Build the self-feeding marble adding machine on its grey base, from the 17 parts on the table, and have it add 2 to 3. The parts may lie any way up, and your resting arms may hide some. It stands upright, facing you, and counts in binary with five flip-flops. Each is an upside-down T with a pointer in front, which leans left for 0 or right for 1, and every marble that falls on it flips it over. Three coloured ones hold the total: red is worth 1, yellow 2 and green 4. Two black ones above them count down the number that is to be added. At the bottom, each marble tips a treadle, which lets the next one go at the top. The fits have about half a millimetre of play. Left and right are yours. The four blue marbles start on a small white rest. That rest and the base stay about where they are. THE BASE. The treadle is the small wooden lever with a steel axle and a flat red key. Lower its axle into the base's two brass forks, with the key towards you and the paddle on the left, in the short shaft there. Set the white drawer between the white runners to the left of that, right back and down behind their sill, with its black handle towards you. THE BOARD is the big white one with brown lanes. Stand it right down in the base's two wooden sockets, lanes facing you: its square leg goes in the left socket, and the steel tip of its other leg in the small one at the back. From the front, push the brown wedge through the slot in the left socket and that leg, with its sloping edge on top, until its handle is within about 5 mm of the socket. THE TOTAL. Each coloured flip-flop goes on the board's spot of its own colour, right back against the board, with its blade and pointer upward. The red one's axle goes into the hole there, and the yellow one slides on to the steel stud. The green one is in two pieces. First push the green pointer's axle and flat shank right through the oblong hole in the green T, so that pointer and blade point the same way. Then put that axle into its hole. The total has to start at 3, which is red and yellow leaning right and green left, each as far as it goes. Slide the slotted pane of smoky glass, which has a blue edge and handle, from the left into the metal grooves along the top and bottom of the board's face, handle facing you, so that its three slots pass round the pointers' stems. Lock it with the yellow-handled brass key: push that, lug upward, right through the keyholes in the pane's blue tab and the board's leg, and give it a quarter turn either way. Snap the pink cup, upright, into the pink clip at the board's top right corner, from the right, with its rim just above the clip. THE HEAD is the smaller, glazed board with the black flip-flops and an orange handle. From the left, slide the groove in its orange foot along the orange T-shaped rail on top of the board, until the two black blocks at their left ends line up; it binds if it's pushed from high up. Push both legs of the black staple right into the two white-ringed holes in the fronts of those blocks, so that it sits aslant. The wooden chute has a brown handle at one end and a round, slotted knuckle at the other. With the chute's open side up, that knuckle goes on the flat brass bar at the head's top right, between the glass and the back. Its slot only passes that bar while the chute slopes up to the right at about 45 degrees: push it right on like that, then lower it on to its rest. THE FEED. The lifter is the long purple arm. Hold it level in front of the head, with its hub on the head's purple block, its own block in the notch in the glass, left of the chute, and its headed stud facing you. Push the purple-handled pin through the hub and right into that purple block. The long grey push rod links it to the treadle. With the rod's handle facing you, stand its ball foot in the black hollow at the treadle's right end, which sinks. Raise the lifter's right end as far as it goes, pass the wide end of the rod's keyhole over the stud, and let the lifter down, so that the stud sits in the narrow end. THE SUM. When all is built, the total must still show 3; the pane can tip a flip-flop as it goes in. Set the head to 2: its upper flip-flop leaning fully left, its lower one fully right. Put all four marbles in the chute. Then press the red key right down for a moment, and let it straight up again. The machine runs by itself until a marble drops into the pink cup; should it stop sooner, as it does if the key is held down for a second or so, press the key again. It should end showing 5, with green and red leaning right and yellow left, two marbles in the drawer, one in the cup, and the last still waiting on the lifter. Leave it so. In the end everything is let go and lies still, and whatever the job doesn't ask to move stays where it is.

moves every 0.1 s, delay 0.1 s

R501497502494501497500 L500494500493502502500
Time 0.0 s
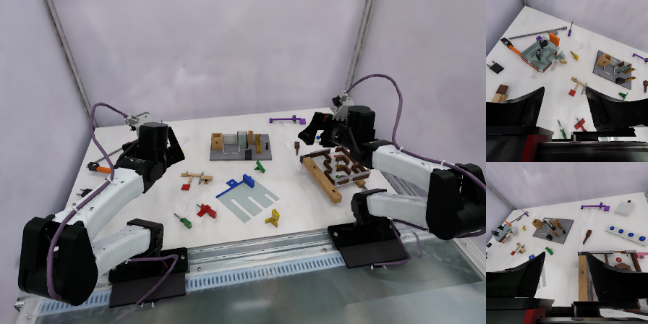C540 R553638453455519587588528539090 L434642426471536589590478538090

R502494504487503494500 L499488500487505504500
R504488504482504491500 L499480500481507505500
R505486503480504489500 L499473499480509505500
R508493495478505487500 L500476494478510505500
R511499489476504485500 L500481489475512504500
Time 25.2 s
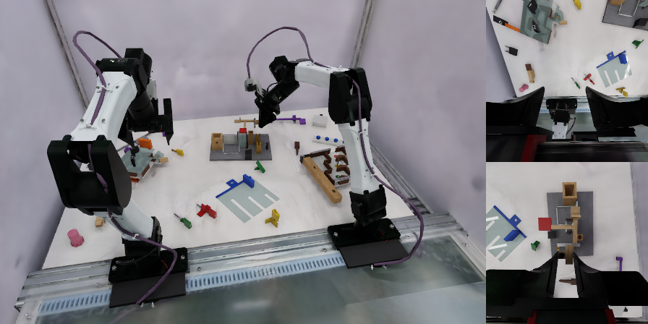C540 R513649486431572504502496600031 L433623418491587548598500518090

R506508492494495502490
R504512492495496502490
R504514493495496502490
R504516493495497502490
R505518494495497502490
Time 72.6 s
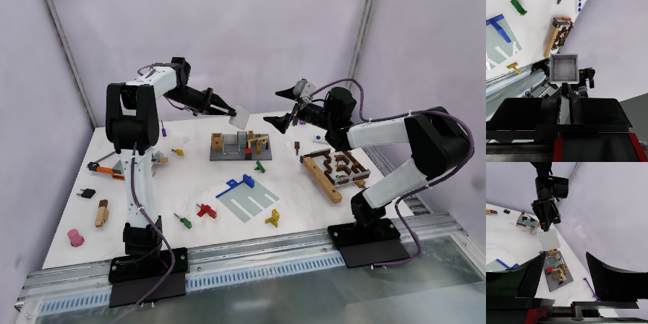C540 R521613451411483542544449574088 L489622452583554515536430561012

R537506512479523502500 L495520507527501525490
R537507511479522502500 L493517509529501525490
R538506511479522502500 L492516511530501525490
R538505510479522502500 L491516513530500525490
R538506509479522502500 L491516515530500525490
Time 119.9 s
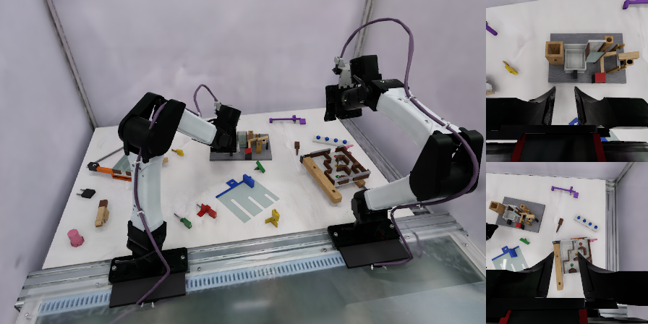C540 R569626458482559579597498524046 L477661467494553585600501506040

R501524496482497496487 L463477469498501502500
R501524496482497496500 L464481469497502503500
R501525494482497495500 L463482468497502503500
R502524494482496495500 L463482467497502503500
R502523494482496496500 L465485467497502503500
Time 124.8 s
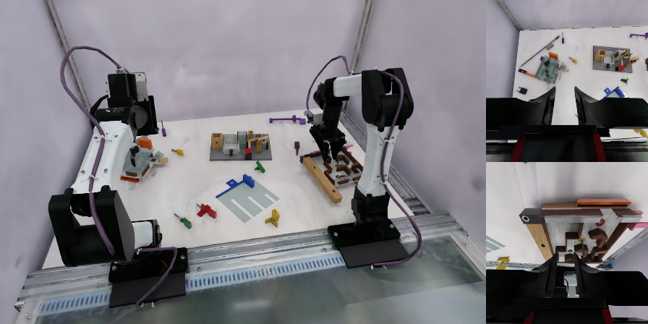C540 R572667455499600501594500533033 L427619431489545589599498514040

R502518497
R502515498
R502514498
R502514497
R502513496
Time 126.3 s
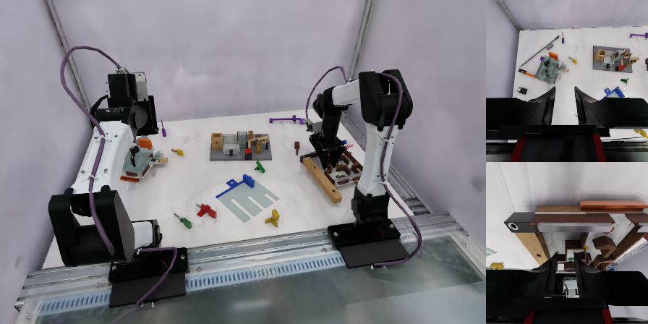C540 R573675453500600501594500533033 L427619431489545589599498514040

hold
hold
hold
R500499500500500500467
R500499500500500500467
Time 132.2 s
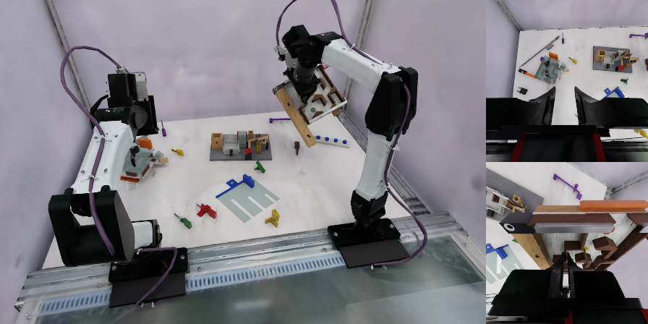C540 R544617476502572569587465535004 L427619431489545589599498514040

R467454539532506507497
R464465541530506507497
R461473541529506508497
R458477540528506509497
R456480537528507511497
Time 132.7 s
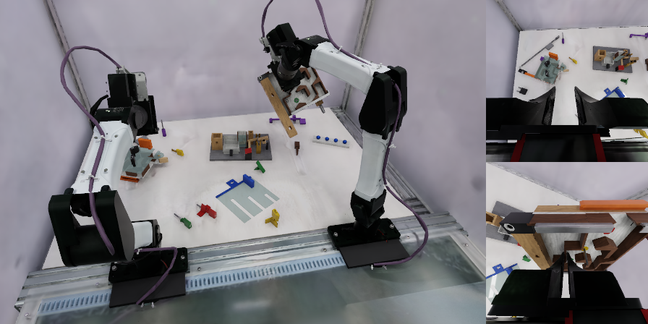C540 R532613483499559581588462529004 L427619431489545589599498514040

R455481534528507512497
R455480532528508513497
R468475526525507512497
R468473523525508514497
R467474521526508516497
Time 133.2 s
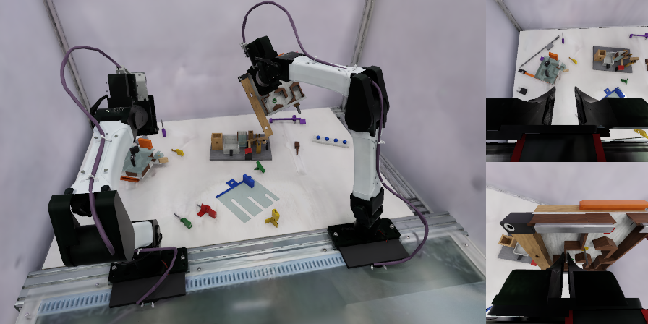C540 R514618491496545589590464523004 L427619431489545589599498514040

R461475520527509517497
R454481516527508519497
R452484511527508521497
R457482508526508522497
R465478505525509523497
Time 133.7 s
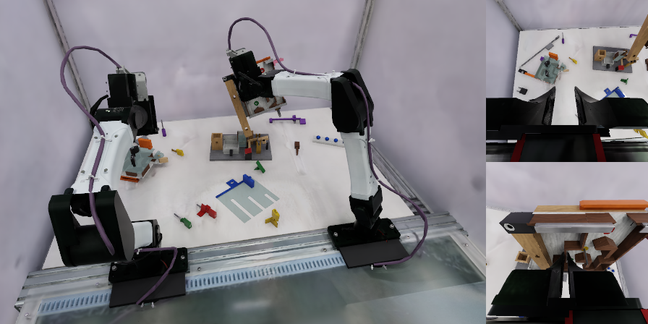C540 R498624494494529595594470515004 L427619431489545589599498514040

R473473503523509523497
R480470501521509522497
R485469500519509521497
R486471501517508520497
R492473501515507517497
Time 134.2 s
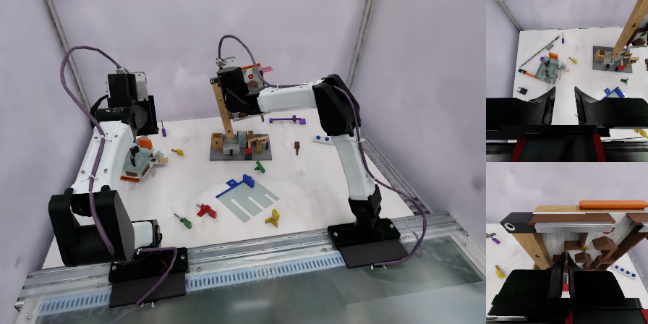C540 R488625494494516599598480509004 L427619431489545589599498514040

R494472499513506516497
R495469498513505516497
R494468496513504516497
R493468496513504516497
R492471495512503515497
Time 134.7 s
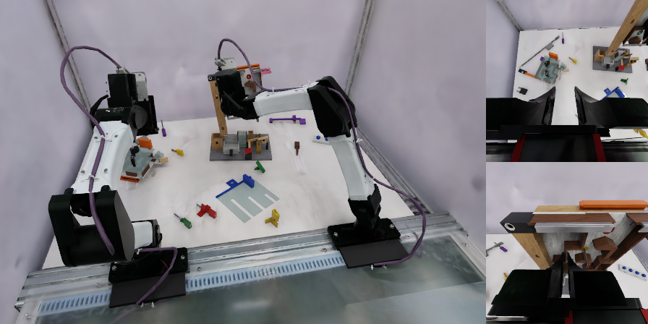C540 R486623493496510599599487505004 L427619431489545589599498514040

R494473496511503514497
R496475497510503512497
R499475498509503511497
R500476498508503510497
R500477498508502510497
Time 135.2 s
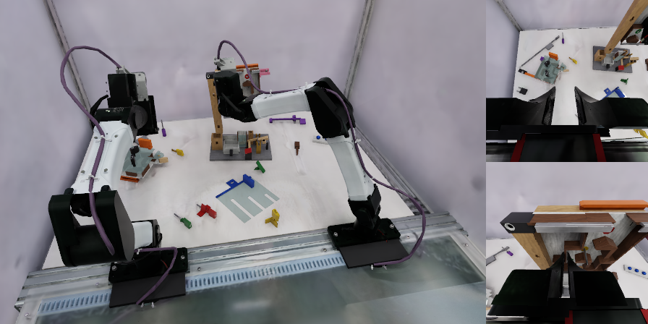C540 R484622493496507600599491504004 L427619431489545589599498514040

R500477498508502510497
R500478498507502509497
R499479498507501508497
R499480499506500507497
R500483500505500506497
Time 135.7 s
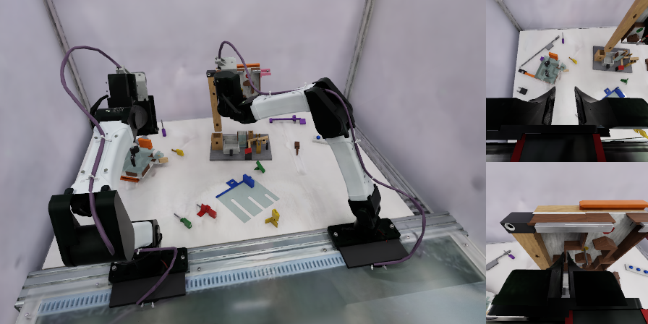C540 R484621492498503600600495502004 L427619431489545589599498514040

R500486500503500504497
R501489500502500503497
R500491500
R500493500
R500493500
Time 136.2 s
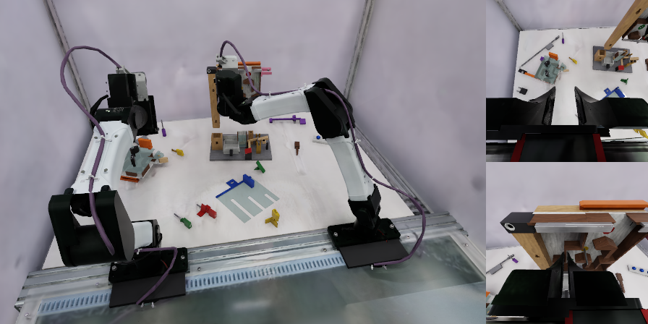C540 R484618492499500600600498501004 L427619431489545589599498514040

R500494500
R500494500
R500494500
R500494500
R500494500
R500494500
R501495500
R501496500
R500498500
hold
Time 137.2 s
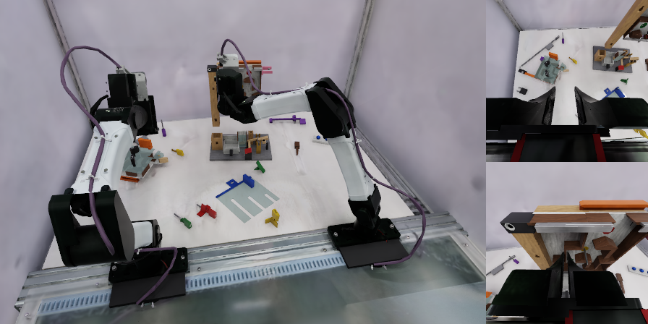C540 R484617492499499600600499501004 L427619431489545589599498514040

hold
hold
L505506508497505498500
L511511517495510495500
R499502500 L518519525491514492500
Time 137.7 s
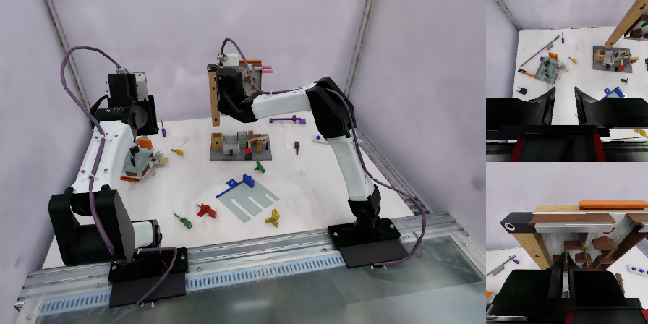C540 R484616492499499600600499501004 L428620432491546588599497512040

R499502500 L523522529490518490500
L527525527489520488500
R499502501 L529524524489521487500
L530522522490522486500
R499502500 L531524521488522486500
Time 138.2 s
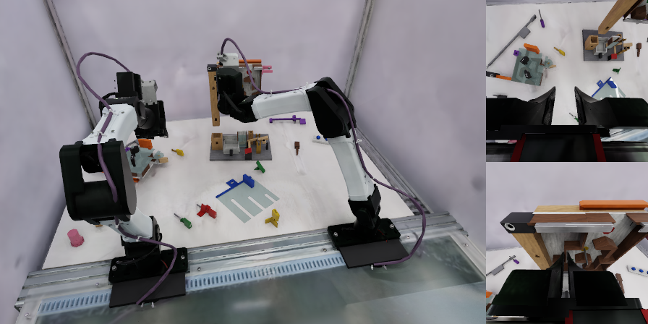C540 R484616492499499600600499501004 L434632442511562578599484498040

R500502500 L533526519488523485500
R500503500 L534525518488523485500
R499503500 L528515509492518489500
R500503500 L529514508491519488500
R500503500 L531515509490520488500
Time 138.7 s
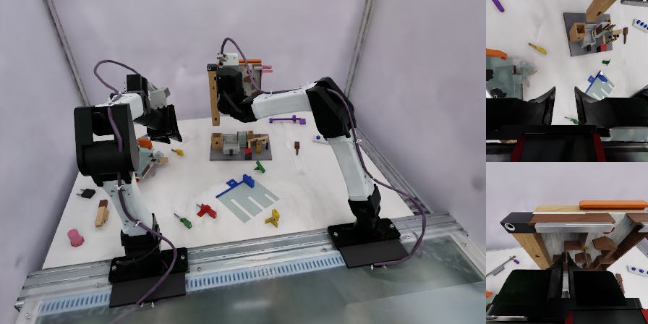C540 R484616492499499600600499501004 L442644451536569563593467483040

R500503500 L528511507492518489500
R500503500 L529520507489518488500
R500503500 L530522503488519487500
R500502500 L532522511487521485500
R500502500 L532524510487521484500
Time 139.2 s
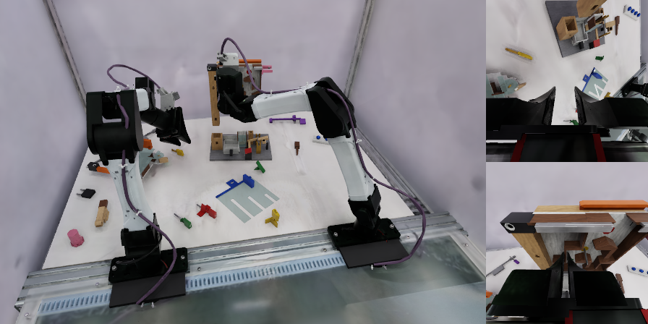C540 R484616492499499600600499501004 L449652461554570546584453472040

R500502500 L529519501488518486500
R500502500 L526513495489516487500
R500502500 L524506493491514488500
R500502500 L522504495492512488500
R500502500 L520506493492511489500
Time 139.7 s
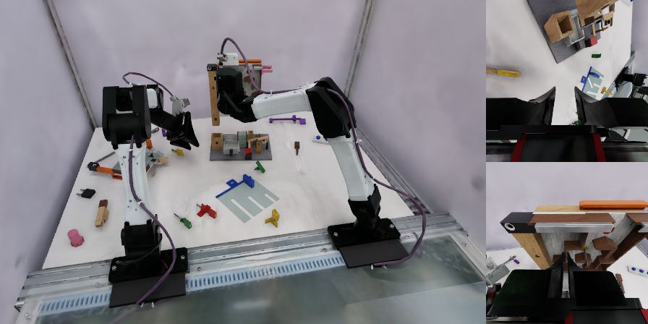C540 R484616492499499600600499501004 L454660466566568531575443467040

R500502500 L518505491492510490500
R500502500 L516501490494508492500
R500502500 L514498490495507492500
R500502500 L513498491495507492500
R500502500 L513499494495507492500
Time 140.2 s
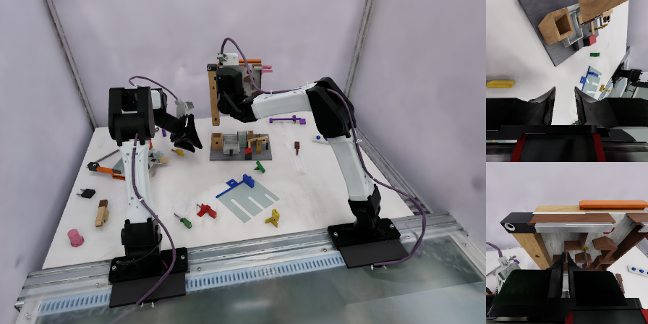C540 R484616492499499600600499501004 L456664467571566524570438466040

R500502500 L513502494494507492500
R500502500 L512502491494506492500
R500502500 L512498489495505493500
L511495488496504493500
L511493489496504494500
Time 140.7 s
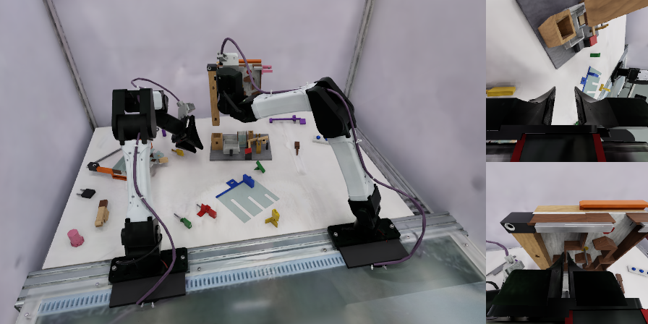C540 R484616492499499600600499501004 L457666469573565521568435465040

L511494489496504494500
L510494489496504494500
L509495490497504495500
L507498492497503496500
L503499495498501498500
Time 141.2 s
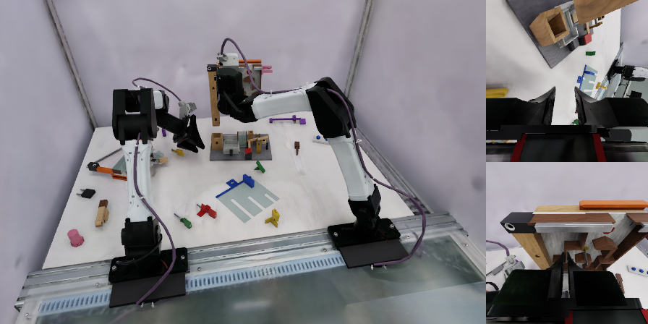C540 R484616492499500600600499501004 L459664467576562517564432465040

L501500498
hold
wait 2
R500504500
R500507500
R500507500
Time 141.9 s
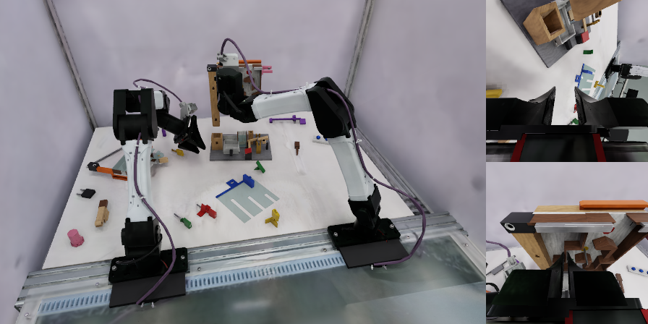C540 R484617492499500600600498501004 L460664466577562516563430465040

R499506500
R498505500502499502497
R498505500502499502497
R498504500
R498500501
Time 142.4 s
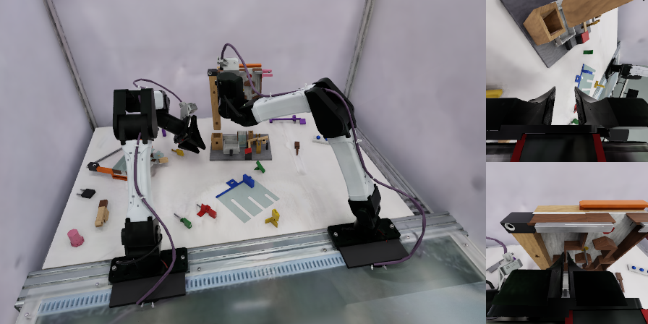C540 R485620492498500600600497502004 L460664466577562516563431465040

R498497501
R498498501
R498498501
R498499501
R498499501
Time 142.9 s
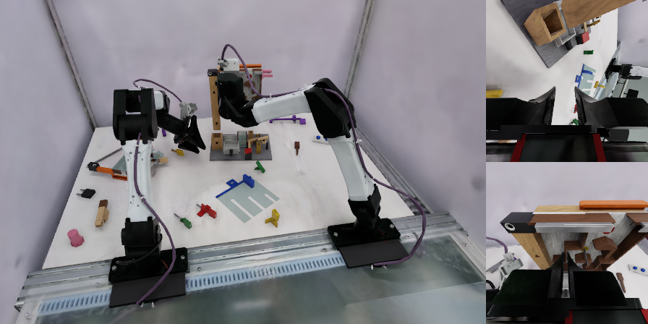C540 R485620492498500600600498502004 L460664466577562516563430465040

hold
hold
R499502501
R499502501
R499503500
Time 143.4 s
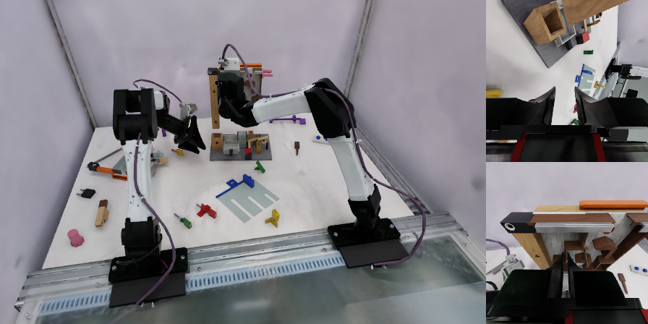C540 R484619492498499600600500502004 L460665466577562516563430466040

hold
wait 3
R500501500
R500504500
R500506500
R500509500
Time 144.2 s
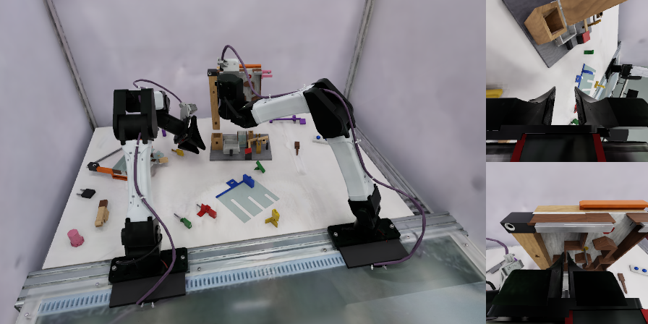C540 R484620492498499600600499502004 L460665466577562516563431466040

R500509500
R501509500
R501507500
R501506499
R501505499
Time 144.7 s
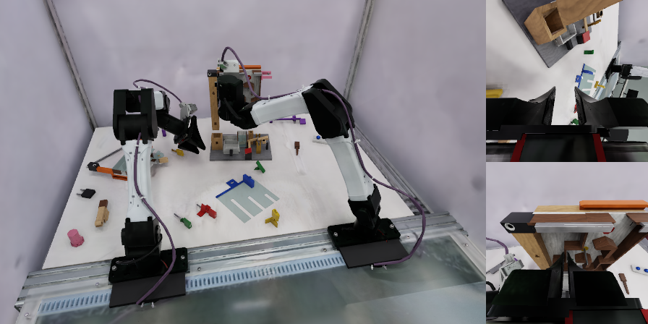C540 R484621492498498600600500502004 L460665466577562516563431466040

R501505499
R501505499
R501503500
hold
hold
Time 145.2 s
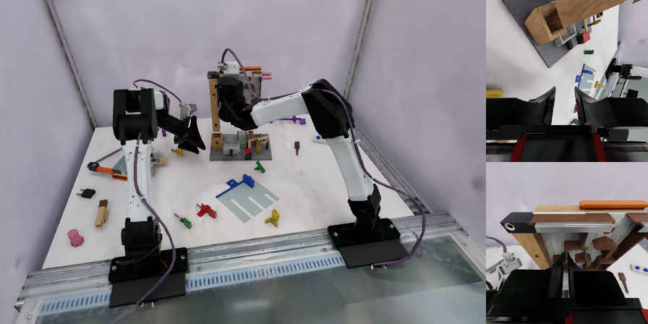C540 R484622492498499600600499502004 L460665466577562516563431466040

R500502500
R500503500
R500505500
R500506500
R500505501
R500504500
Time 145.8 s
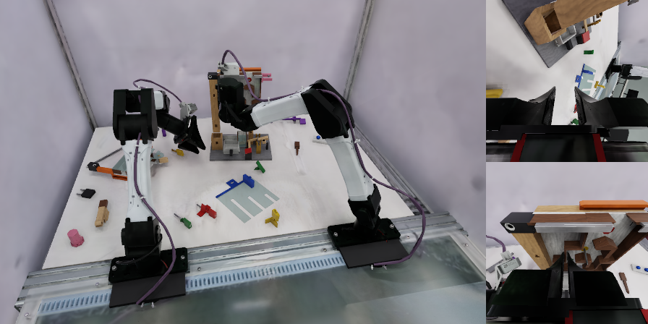C540 R484624492498499600600499502004 L460664466577562517563431465040

R500502501
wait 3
R500503500
R500505500
R500507500
R500508500
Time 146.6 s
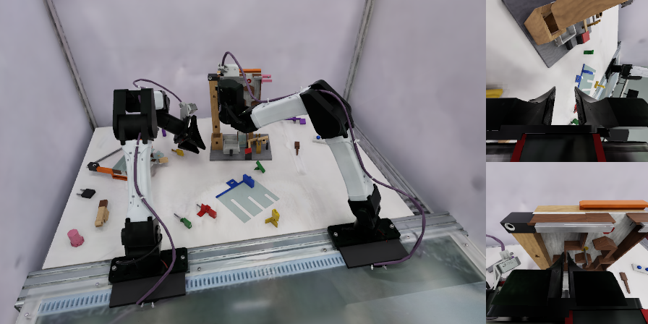C540 R484625492498499600600499502004 L460664466577562517563431465040

R500509500
R500508500
R500507500
R500506500
R500506500
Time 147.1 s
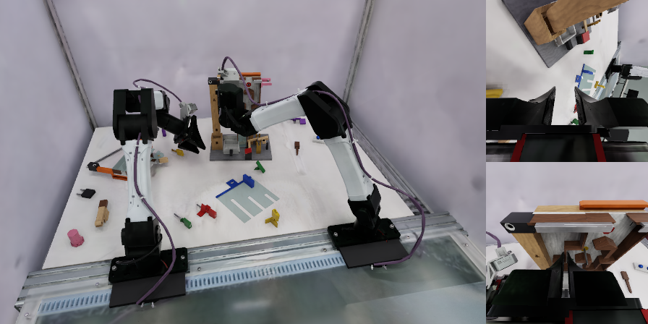C540 R484628492498499600600499502004 L460664466577562517563431465040

R500507500
R500507500
R500507500
R500505500
R501503499
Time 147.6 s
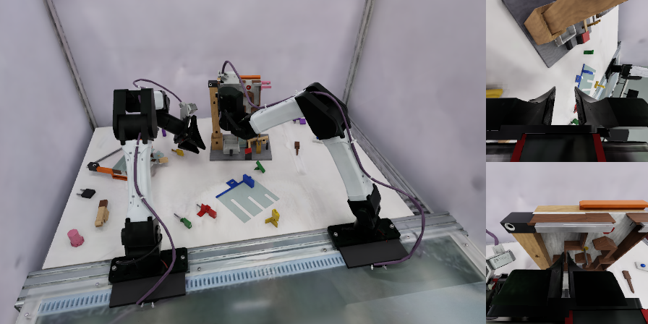C540 R484631492498499600600499502004 L460664466577562517563431465040

hold
hold
R501504500
R501508500
R501512500
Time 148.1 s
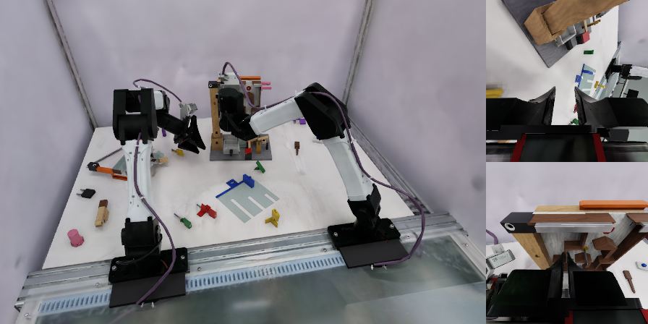C540 R484631492498499600600499502004 L460664466577562517563431465040

R500515500
R500515500
R501514500
R501513500
R501513500
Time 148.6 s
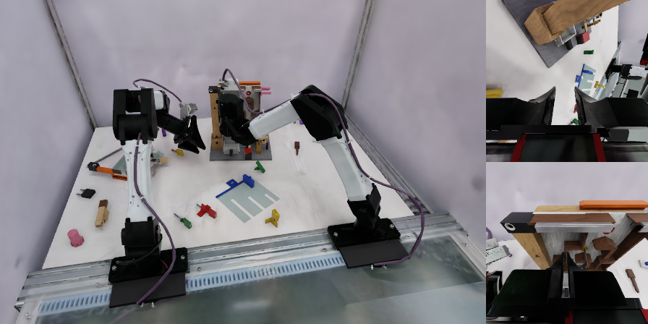C540 R484637492497499600600499503004 L460664466577562517563431465040

R501513500
R501512500
R501508500
R501507500
R501508500
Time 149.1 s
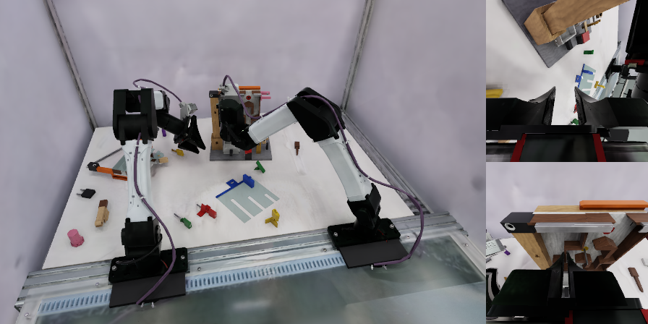C540 R484641492497499600600499503004 L460664466577562517563431465040

R501508500
R501508500
R501505500
R501505500
R501505500
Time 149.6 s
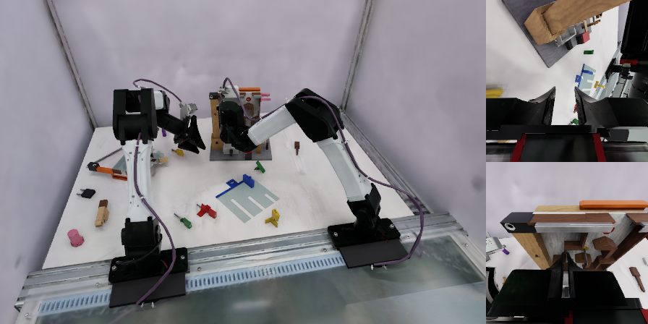C540 R484642492497499600600499503004 L460664466577562517563431465040

R501505500
R501505500
R501505500
R501505501
R501505501
R501504500
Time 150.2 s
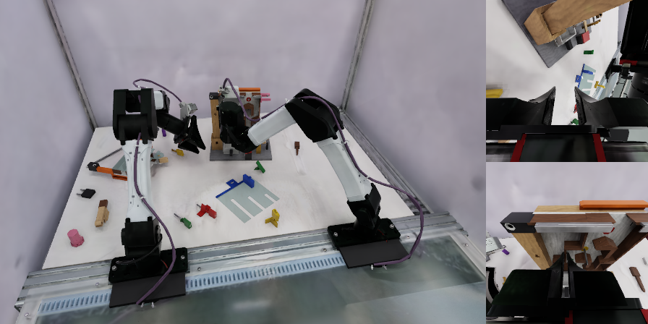C540 R484642491498498600600499502004 L460664466577562517563431465040

R500504500
R500504500
R501504500
R501504500
R500504500
R500504500
R500504500
R500504500
R500504500
R500504500
R500504500
R500504500
R500504500
R500504499
R500504500
R500503500
R500503500499500499527
R500503500499500499527
R500503500499500499524
R501497499
R501495499
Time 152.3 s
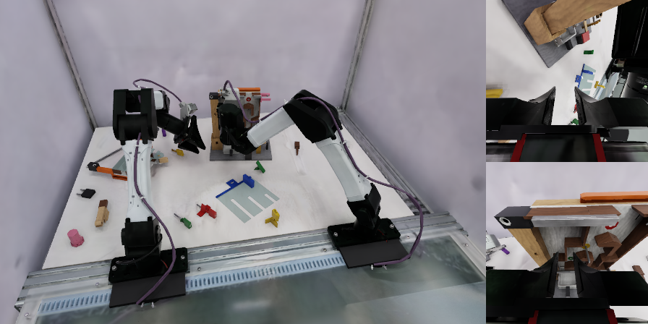C540 R484644492498499600600501502030 L460664466577562517563431465040

R501495499
R502495500
R503482493502501500500
R504468486503501502500
R504468479503501502500
R503468475503501503500
R502471478503502503500
R502481484502502502500
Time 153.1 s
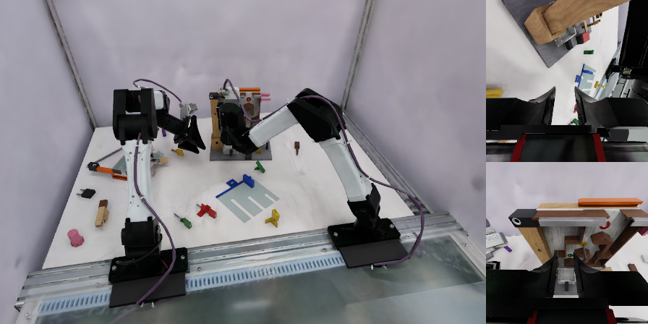C540 R484641487497499600600500503031 L460664466577562517563431465040

R504489489
R504493491501502501500
R503492491
R501491491501501502500
R501492491501501501500
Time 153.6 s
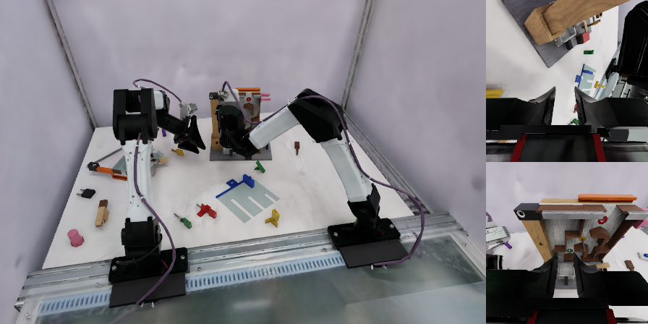C540 R484642484497500600600498503031 L460664466577562517563431465040

R501493491
R501491493
R501489494502501502500
R501488495502501503500
R501488496502501503500
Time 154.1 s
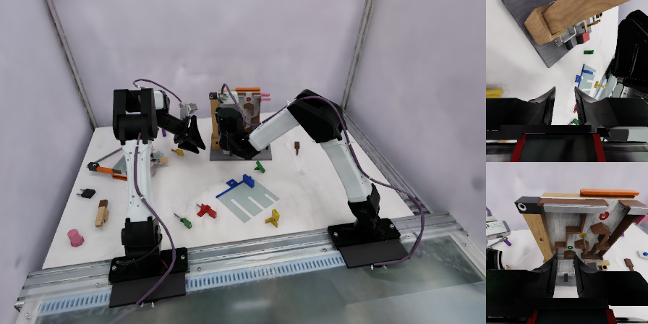C540 R484643483497501600600497503031 L460664466577562517563431465040

R501487496502501503500
R501487496502501503500
R501487497502501503500
R501487497502501503500
R501488499502501503500
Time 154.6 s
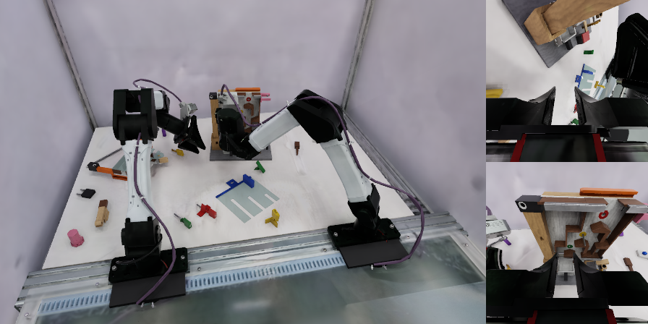C540 R484643482497500600600497503031 L460664466577562517563431465040

R501491500502501502500
R500496501
hold
hold
R499502500
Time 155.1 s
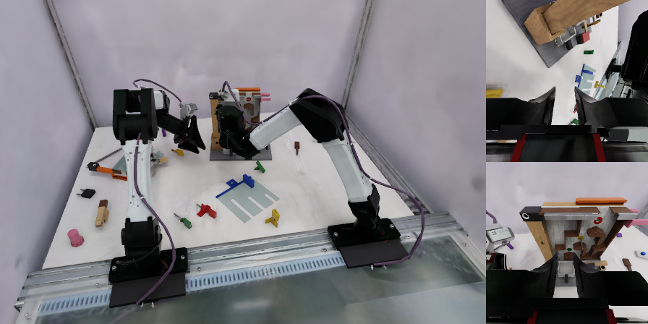C540 R485640481498498600600499502031 L460664466577562517563431465040

R499502500
R499503500
R499502500
R499502500
R499502500
R499502500
R499502500
R499502501
R499502500
R499502500
R499502500
R506499487 L492491497504496503500
R513497474500500501500 L483482493507491507500
R516496471 L481478493508490508500
R523488468501501503519 L479472498512488510500
R528482470502502506519 L479474502513487510500
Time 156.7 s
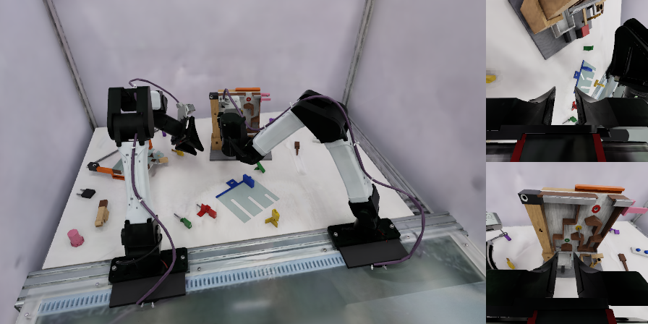C540 R487643474496500600600495504033 L458661461573564521567434466040

R535485468502503506514 L480482496511487511500
R527488477502503505500 L484490500507489508500
R530495490500503503500 L483489501508489508500
R536502501498502501500 L482489501509488508500
R547509505496502498500 L480488495509486509500
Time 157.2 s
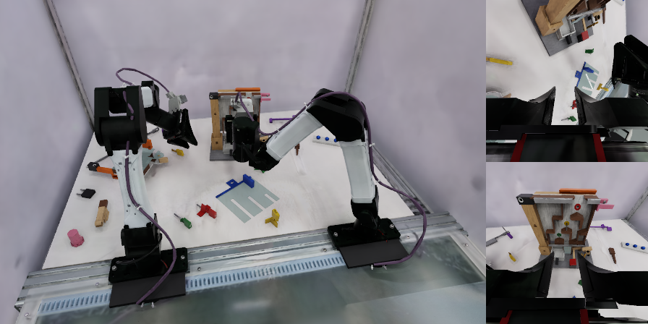C540 R496641465497499600600497503050 L453653457564568536577445467040

R539505506497501499500 L483487499509488508500
R535506512496500500500 L482483502510488508500
R532510515495499499500 L481485502510487509500
R538516519493499497500 L479487497510486509500
R531513516494500498500 L482489499508488508500
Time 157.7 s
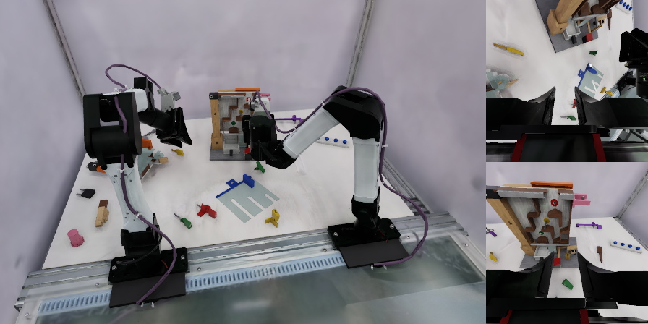C540 R511643468500503600600494501050 L449647452554569549584454472040

R531514514493499499500 L481485501510487508500
R531515512492499500500 L480485502510487508500
R538520512491499499500 L478486497510485509500
R532516511493500500500 L481488501508487507500
R531518507492500500500 L480485502509487508500
